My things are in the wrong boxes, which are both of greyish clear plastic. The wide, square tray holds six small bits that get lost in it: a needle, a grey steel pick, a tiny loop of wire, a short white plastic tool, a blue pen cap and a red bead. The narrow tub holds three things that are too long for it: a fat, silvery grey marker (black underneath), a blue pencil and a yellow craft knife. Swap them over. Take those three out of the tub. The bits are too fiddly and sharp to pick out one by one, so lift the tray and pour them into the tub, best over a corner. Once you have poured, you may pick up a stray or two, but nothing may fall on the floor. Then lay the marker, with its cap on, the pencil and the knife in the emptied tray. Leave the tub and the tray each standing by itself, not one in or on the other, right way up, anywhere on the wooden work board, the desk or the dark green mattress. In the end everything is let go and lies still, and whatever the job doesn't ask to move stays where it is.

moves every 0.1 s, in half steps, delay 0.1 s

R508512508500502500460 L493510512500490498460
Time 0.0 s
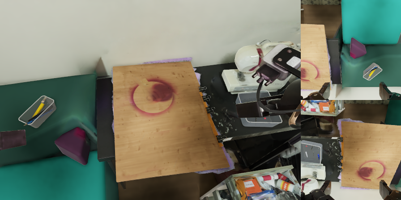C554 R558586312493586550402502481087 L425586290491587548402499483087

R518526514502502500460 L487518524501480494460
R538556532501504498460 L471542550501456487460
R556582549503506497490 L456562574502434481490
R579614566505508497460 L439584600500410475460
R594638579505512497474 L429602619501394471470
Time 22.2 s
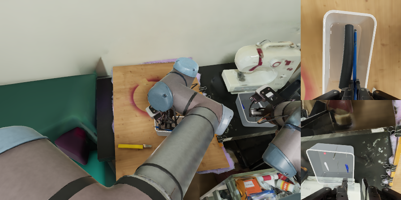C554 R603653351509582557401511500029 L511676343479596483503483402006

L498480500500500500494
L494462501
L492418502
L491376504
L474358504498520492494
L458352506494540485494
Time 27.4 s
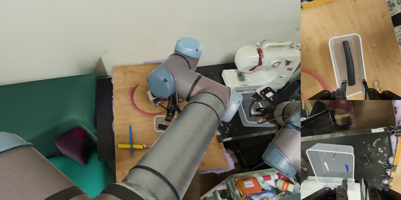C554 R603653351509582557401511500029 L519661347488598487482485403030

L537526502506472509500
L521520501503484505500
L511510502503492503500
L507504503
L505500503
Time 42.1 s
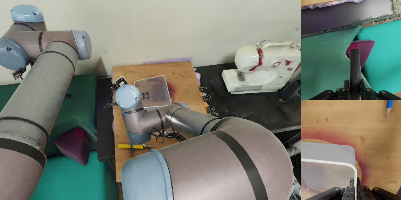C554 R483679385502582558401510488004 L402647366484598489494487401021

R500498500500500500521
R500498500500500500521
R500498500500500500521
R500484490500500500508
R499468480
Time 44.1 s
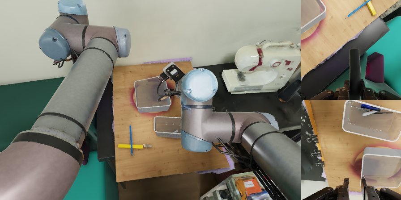C554 R532644367502582558401510488025 L440647376491599491445487418021

R731486459 L735504556491590479490
R731486459 L737504556491590479490
R731486459 L737504556493590479490
R717486460 L724504553493586479490
R705486463 L711506550494582481490
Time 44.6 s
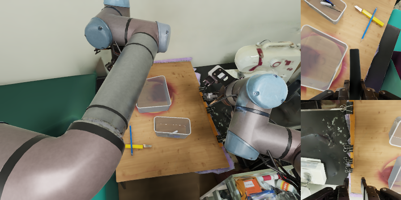C554 R567642361502582558401510488025 L475646385497599489413493452021

R675488468 L673526540494566485490
R651490471 L636544530495554487490
R616490479 L590554518496536491490
R587492486 L556556510497522495490
R557494491 L530544505498512499490
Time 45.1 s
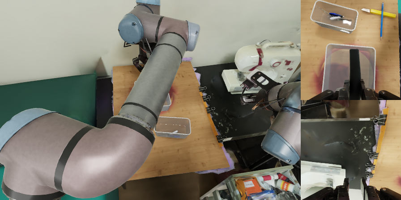C554 R592640357501582558401510488025 L499650391501599487401499483021

R534496494 L517530502
R518498498 L508520500
R510500500 L504514499
R506500501 L502510500
L500508500
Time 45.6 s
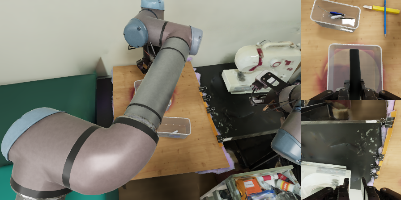C554 R597640356501582558401510488025 L502654392502599487401500487021

L500506500
hold
hold
hold
hold
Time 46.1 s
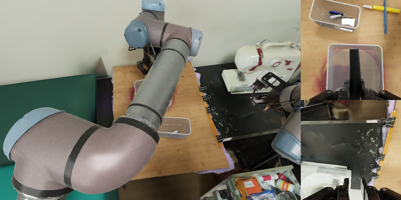C554 R598640356501582558401510488025 L502655392501599486401499487021

hold
L500496500
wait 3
L499514504
L498530511
L496568511
L496606509
L498634499
L498646490
L499638486
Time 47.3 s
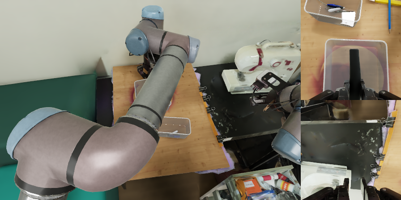C554 R598640356501582558401510488025 L502664393501599487401500487021

L500626484
L501600487
L502580489
L501554494
L501536496
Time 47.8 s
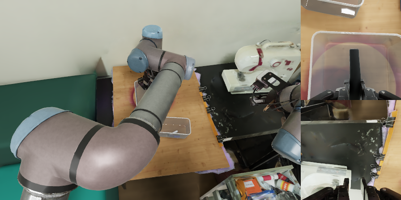C554 R598640356501582558401510488025 L502681392501599487401500487021

L499522496
L499514496
L499512496
L500508498
L500508498
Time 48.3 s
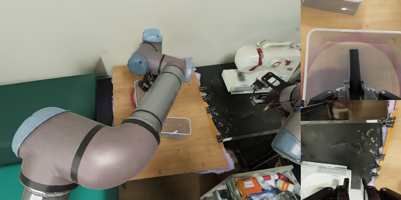C554 R598640356501582558401510488025 L502684391501599487401500487021

L500504498
hold
hold
hold
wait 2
L500498500500498500514
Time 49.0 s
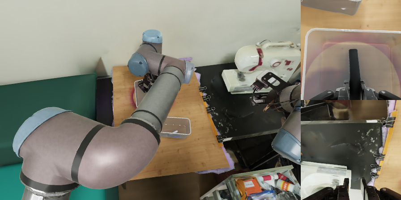C554 R598640356501582558401510488025 L502685391501599486401500487021

L500498500500498500507
L500498500500498500507
L500498500500500500507
L500478500500500498505
L500456502
